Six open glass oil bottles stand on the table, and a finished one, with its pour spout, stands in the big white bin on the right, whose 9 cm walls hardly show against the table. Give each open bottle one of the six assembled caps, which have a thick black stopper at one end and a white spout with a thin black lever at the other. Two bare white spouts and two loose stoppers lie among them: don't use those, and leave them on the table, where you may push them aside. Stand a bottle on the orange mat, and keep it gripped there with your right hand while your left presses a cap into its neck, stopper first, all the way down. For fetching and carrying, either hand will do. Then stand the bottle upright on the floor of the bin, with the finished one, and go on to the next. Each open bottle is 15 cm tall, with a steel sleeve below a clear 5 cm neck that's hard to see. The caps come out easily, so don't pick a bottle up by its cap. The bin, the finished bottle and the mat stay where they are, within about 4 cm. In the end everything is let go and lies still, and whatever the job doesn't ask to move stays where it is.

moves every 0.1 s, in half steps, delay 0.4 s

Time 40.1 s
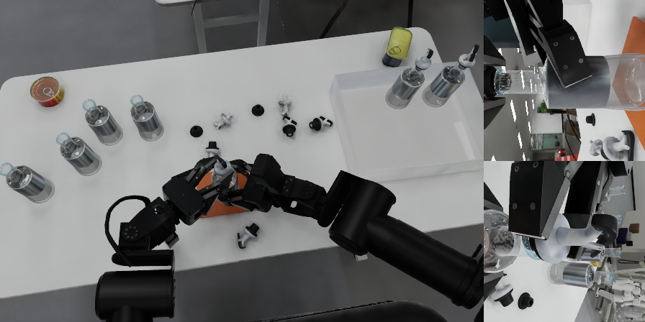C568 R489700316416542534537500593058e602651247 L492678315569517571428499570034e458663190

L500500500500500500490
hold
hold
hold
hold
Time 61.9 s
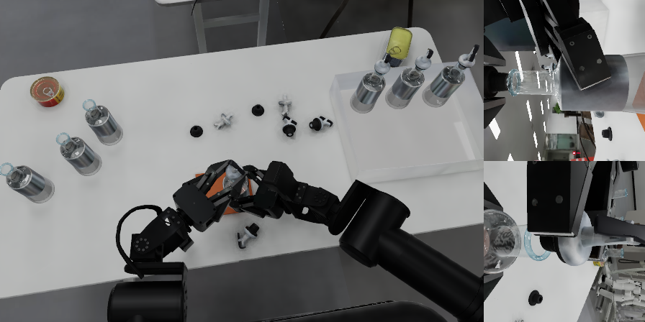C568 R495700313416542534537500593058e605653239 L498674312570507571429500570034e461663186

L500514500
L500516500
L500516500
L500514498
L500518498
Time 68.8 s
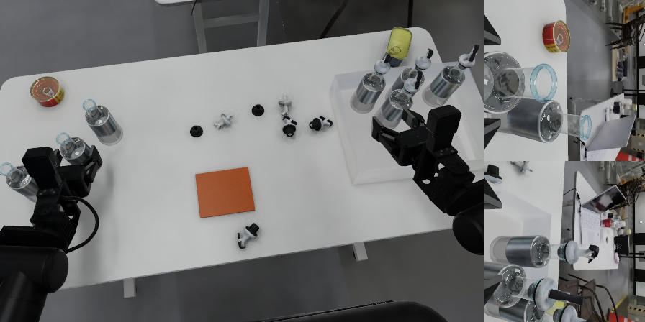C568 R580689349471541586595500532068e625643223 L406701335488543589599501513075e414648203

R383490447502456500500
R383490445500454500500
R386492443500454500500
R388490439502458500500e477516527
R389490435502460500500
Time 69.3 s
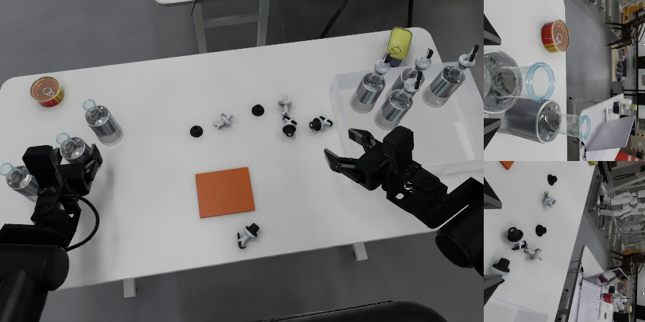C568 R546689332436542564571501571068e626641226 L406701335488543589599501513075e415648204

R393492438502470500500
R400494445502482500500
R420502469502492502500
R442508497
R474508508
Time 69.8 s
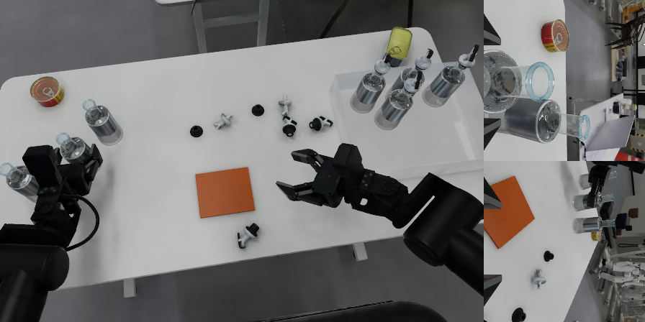C568 R521689317418543539543501590068e622644231 L406701335488543590599501513075e415648204

R491500507
R503500507
R501498504
R501498504
R501498504
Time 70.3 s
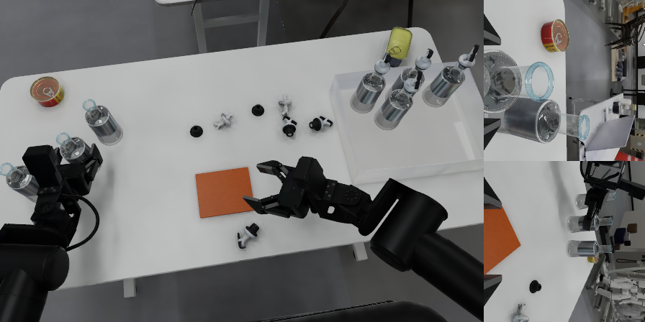C568 R506690311416542534537501593068e614649234 L406701335488543590599501513075e415648204

R501498504
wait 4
L498500500502500500460
L500500500502500500460
L501506496498500500460
L501506496498500500460
L501506496498500500460
L501506496500500500460
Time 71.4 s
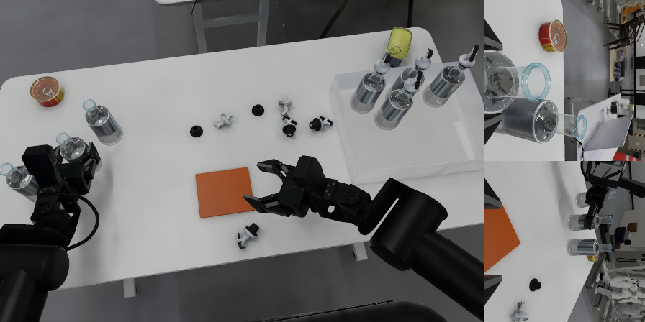C568 R506690312416542534538500593068e614649234 L406700336487542590599501514057e415648204

L500506498
L500506498
L508486489
L513468480
L558462479500506500490
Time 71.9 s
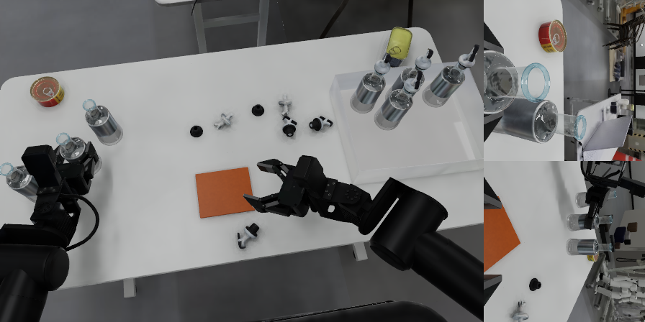C568 R506690312416542534538500593068e614649234 L406700336487541590599500514057e414647203

L596462483504512501490
L632478483502526498490
L639490482502536500490
L642488485502540500490
L640490484502540500490
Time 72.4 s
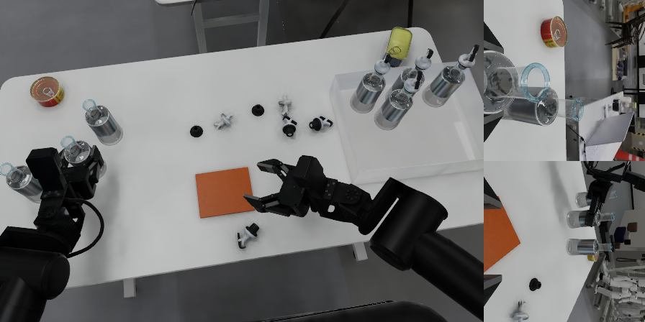C568 R506690312416542534538500593068e614649234 L417695331491543590599500510057e413647200

L642486489504542501490e513510510
L639486490504540501490e517514517
L644484489505540497490
L644484489504540499490
L633490491504530499490
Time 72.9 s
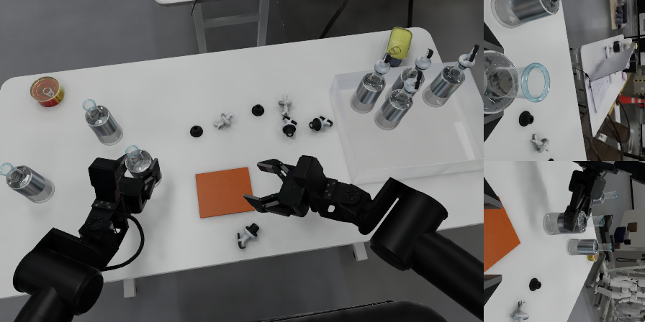C568 R506690312416542534538500593068e614649234 L452696326522544587597501475057e414648199

L629492493504522499490
L588510496502512498490
L546522503
L513514506
L504508501
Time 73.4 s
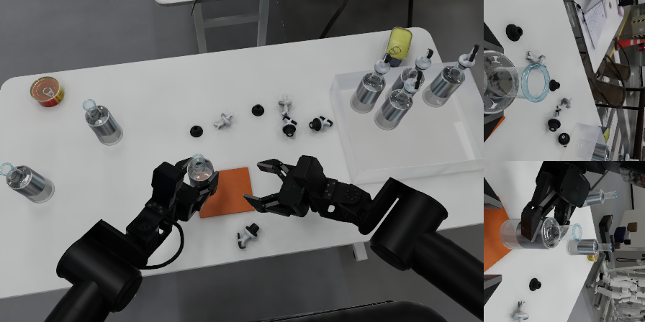C568 R506690312416542534538500593068e614649234 L487697321546544577586501448057e419651204

L500508498
L500508498
L499508496
L499508496
L499508496
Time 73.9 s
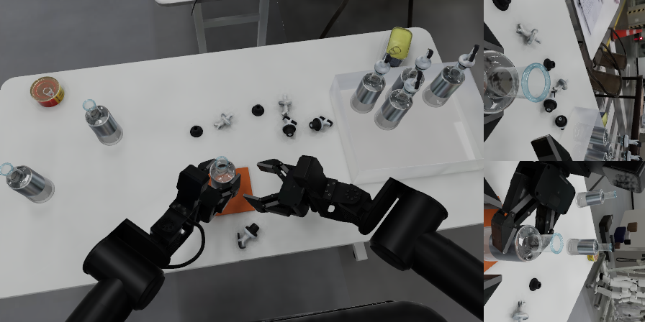C568 R506690312416542534538500593068e614649234 L492699322548542577585501447057e424654207

L499508496
L499508496498500500514
L499508496498500500511
L499508496498500502509
L499494504
L499492506
L499492504
L499494504
L495492495
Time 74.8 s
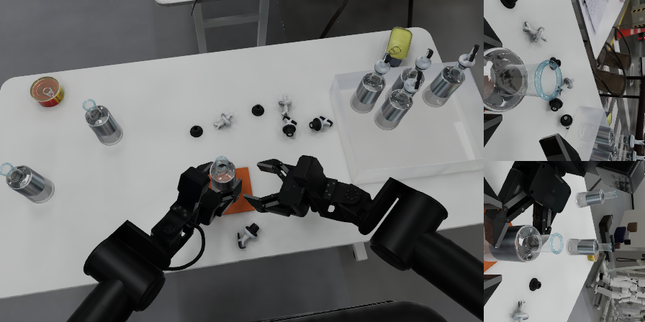C568 R506690312416542534538500593068e614649234 L492701321548544576585500447067e424654206

L488490484
L479484464
L474480451
L478484438498502502500
L486492427493504503500
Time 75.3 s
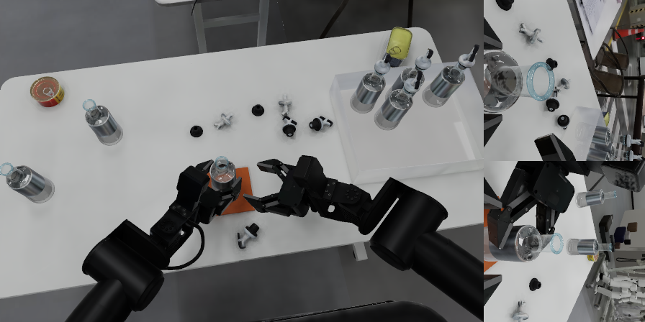C568 R506690312416542534538500593068e614649234 L491698320548542577585501447067e422652205

L508508414484508510500
L527518411479512517500
L541520411477516517500
L541522411477514515500
L539522421479512515500
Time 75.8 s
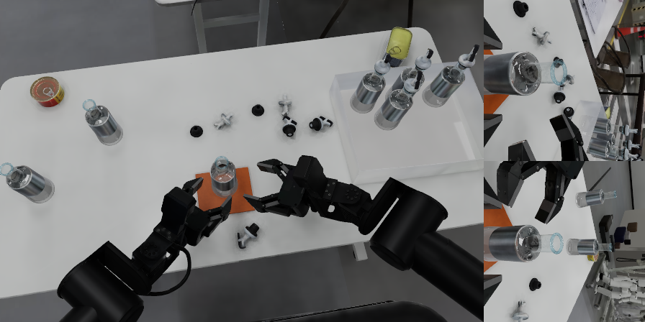C568 R506690312416542534538500593068e614649234 L487696305548548574584501445067e414647197

L542522428480512513500
L539522462487510506500
L536524490493506503500
L523528506e529524507
L520522511e528520504
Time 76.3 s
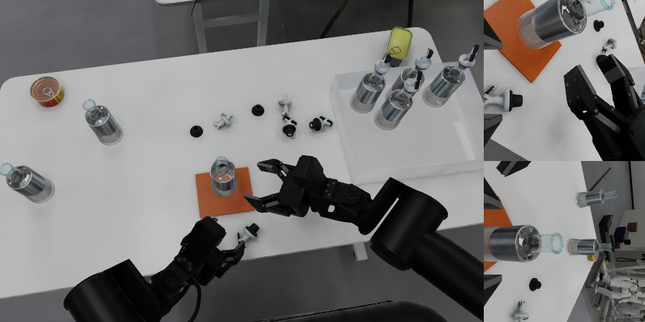C568 R506690312416542534538500593068e614649234 L496702284546569556577501436067e413646196

L511514506
L506506501
hold
hold
hold
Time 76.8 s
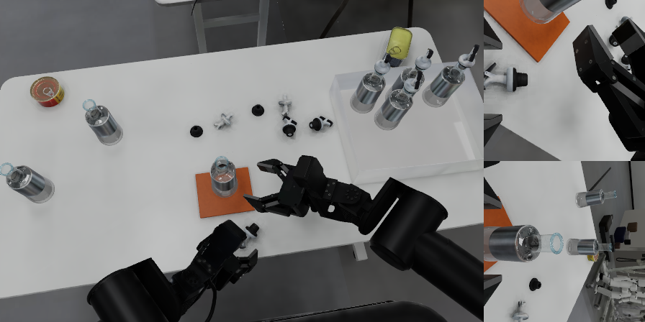C568 R506690312416542534538500593068e614649234 L501707284546571553575501434067e417650198

hold
hold
R493504503500500500508 L501504504500500500484
R487508506500500500508 L503508509500500500484
R468516511498498500506 L509518518500500500489
R457522517 L516526525
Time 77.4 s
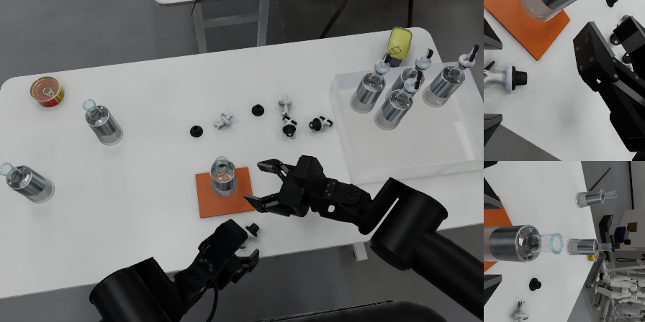C568 R506690312416542534538500593068e613649235 L502708284547571553575500434067e419651199

R448524520 L520528526
R444528521 L519528523
R444524519 L516522517
R449522516 L510516512
R462516510 L507506507
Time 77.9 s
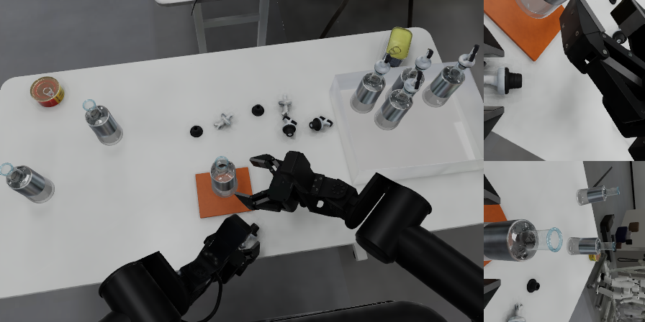C568 R499695316416542534538500593076e607652238 L504713288546571553575500434052e421653201

R473512506
R486506502
R492502497
R497500495
R497500495
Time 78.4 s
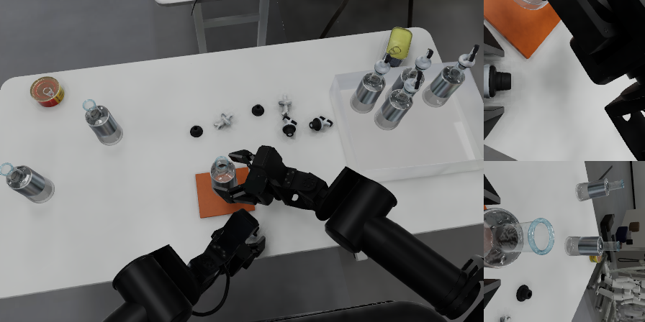C568 R489700320416542534538500593076e597655242 L507716291547571553575500434052e425655204

R497500495
R497500495
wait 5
R500500500500500500460 L500500500500502500460
R500500500500500500460 L500500500500502500460
R500500500500500500460 L498500500500500500460
R500502500500500500460 L496500499500500500466
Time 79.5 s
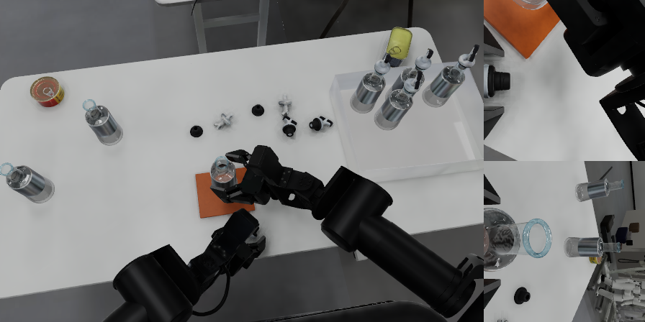C568 R488700320416542534537500593076e596655243 L507716291547571553575500434052e425655204

R502502500500500500460 L498500500500500500467
R502500500500500500460 L498500500500500500467
R502500500
R502502500
R502502500 L500480498
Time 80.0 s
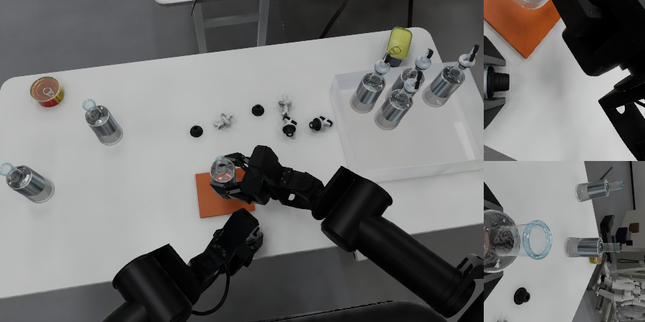C568 R488700320416542534537500593058e596655243 L507716291547571553575500433034e424654204

R502500500 L500458498
R500500500 L492436499490488486490
L485426495480476476490
R500500502 L476440496473468469490
R500500502 L479456494470464463490
L470472495467460464490
L472474496465460464490
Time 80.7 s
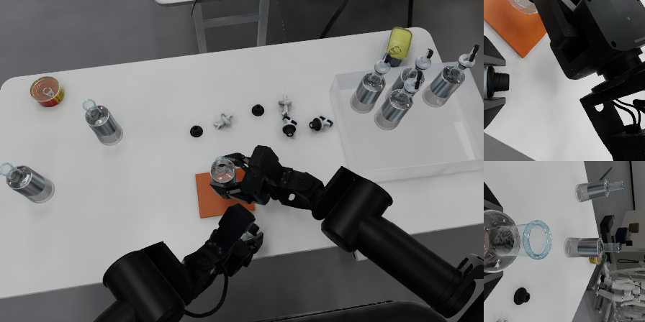C568 R488700320416542534537500593058e596655243 L505706289549572550579488440034e426655201

L474474500466462462490
L473476504466460462490
L474476510463460464490
L478478513464462462490
L481476519466460462490e505500493
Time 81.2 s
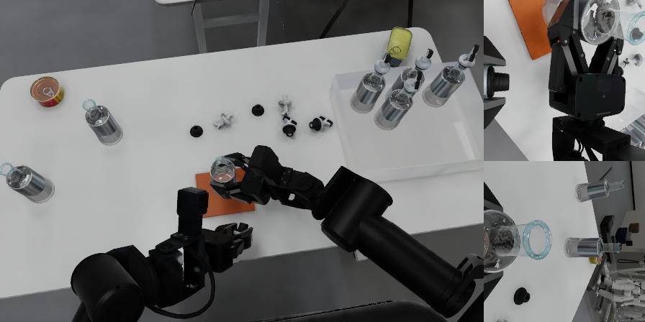C568 R488700320416542534537500593058e596655243 L501696287558568545581447476034e436659192

L481478519463460464490e484494487
L486488512463466466490
L491484517463466464490
L493480521464464462490e506500487
L492480523466462462490e501498484
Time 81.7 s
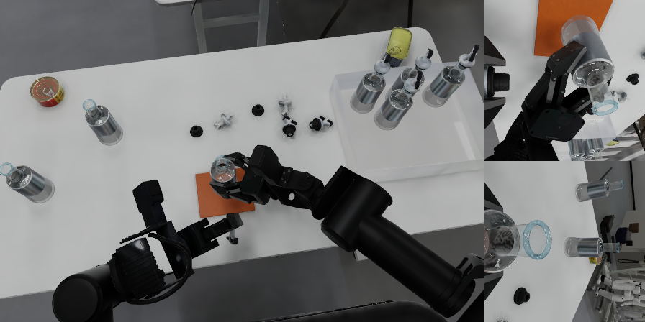C568 R488700320416542534537500593058e596655243 L496689290564562546561423519034e446662189

L495484517465466466490
L499480520466466462490
L498476526466464460490e530502493
L496476526466462462490e521502493
L500478522465466464490
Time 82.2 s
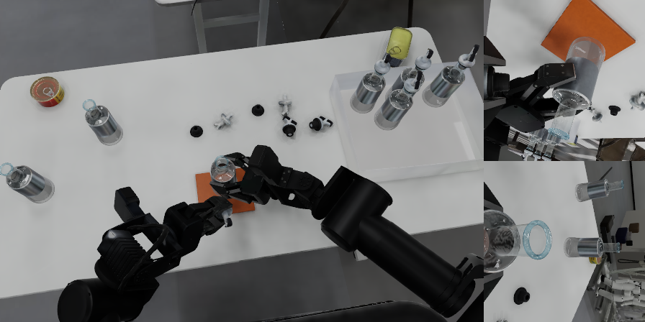C568 R488700320416542534537500593058e596655243 L492684296568555549516424563034e449662187

L504476523466466462490
L499474528468464462490e539504510
L497472530468464460490e508502515
L499472532468466462490
L500470536467466464490
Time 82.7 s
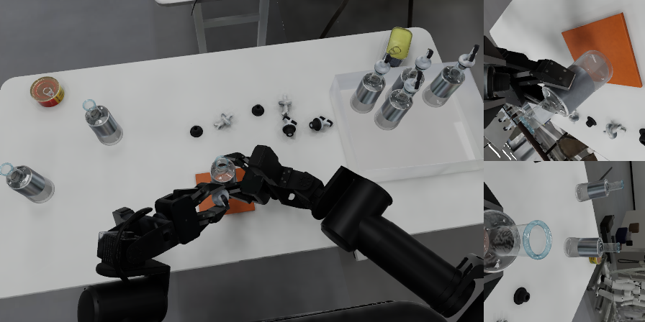C568 R488700320416542534537500593058e596655243 L491679302568548555469451582034e458663187

L502464551473470467490e490506559
L502460565478474472490e483506578
L505482556490486488490
L514504541
L513512520e485500516
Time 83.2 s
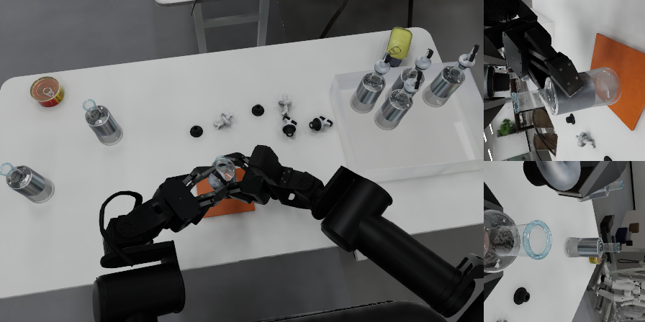C568 R488700320416542534537500593058e596655243 L490674311564544563433494574034e463664193

L507502507e483500507
hold
hold
L502496502
L502496502
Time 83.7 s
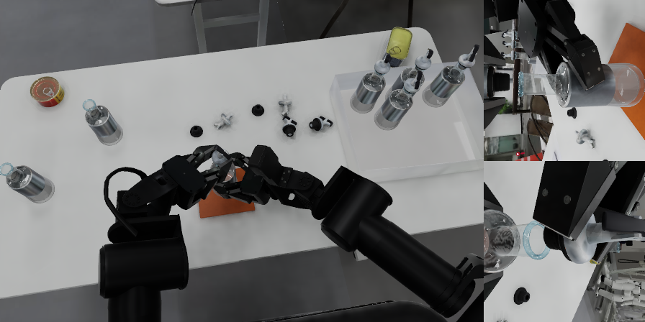C568 R488700320416542534537500593058e596655243 L491673319563543565428501569034e460664202

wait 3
L500506500
L498512498
L496516497e471498493
L496518497e464498494
L496520497
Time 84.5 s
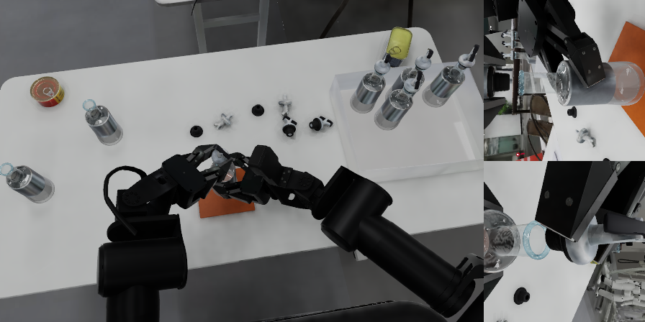C568 R488700320416542534537500593058e596655243 L491673319563543565428501570034e459664202

L500514500
L500518498
L500518498
L498518498e487498494
L498518498e485498495
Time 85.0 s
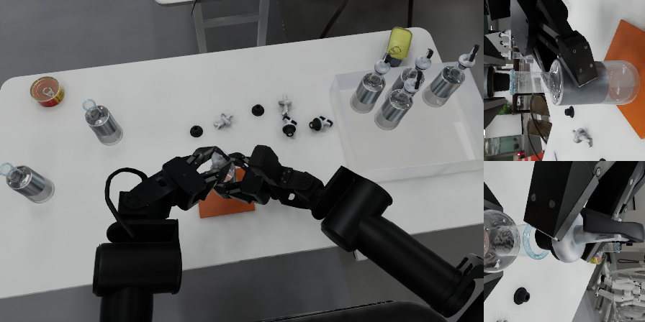C568 R488700320416542534537500593058e596655243 L491676319563543565428500570034e454664201

L498520498
L498520498
L498520498
L499524496
L497528495
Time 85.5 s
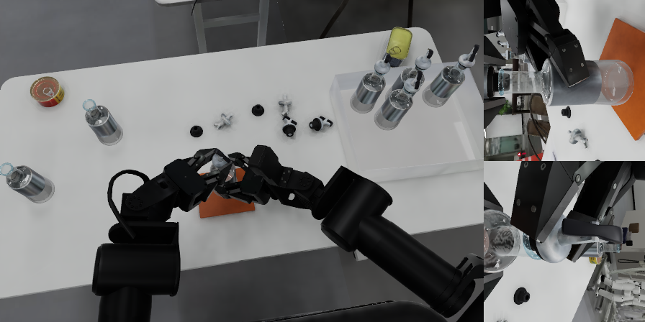C568 R488700320416542534537500593058e596655243 L491679319563543565428500570034e453664200

L497526493
L500500500500500500490
hold
hold
hold
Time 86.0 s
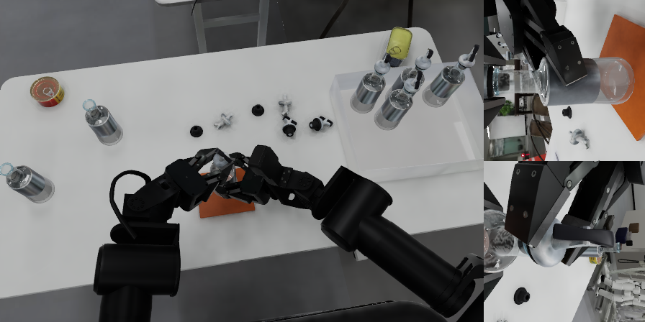C568 R488700320416542534537500593058e596655243 L492679320564541565429499570034e453664200

L500504500500500500540
L500504500500500500540
L500502500500500500538
L500500500500500500519
L500500500500500500505
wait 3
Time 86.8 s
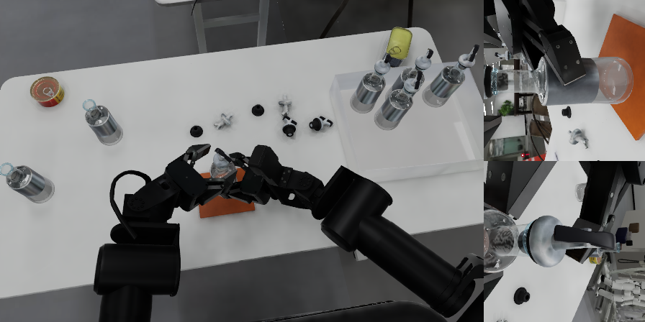C568 R488700320416542534537500593058e596655243 L491679320563541565429499570074e453664200

R513482506 L484494485
R526462514 L468488471
R562442530502504502490 L433496479504506515500
R589432539504508503490 L408506493509512530500
R613438543502516500490 L409512510515518547500
R617440539502522502490 L429514515517522555500e428480517
R621444538502530502490 L447510516519526558500e438478520
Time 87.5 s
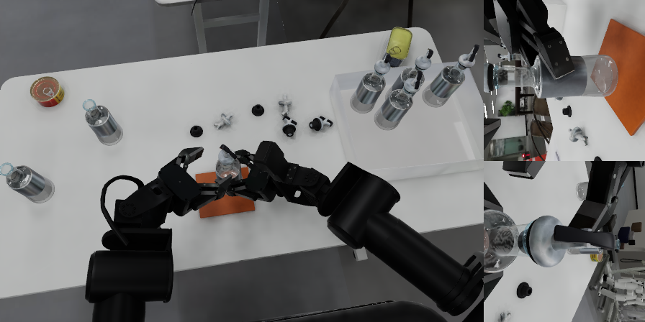C568 R494695322416543534538501592058e601653242 L486678316564542564431496572075e448663198

R626450537502534502490 L453510515519526558500
R626454533502534502490 L453510517519526558500
R629460531502534500490 L453512517519526558500
R629466527502534500490e535482445 L451512516519524558500
R632472523502534502490e528486442 L451510514519524558500
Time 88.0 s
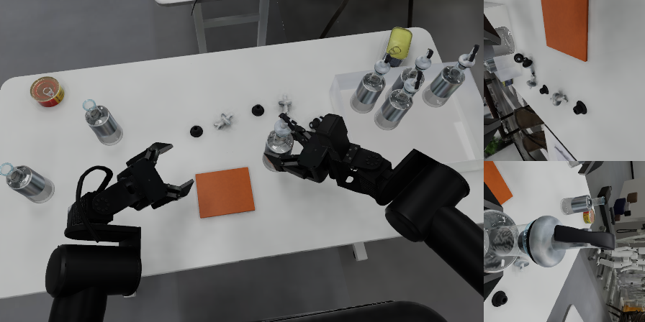C568 R524681333426542552558501582058e617647236 L468681319551561561457456579075e431657200

R635482518502536502490 L453510515519526558500
R637488516502536500490 L451510516517526557500
R636498514500536502490 L451510516517526557500
R637502516502536502490 L451508516519526558500
R634510522502536502490 L451510514519524558500e474476508
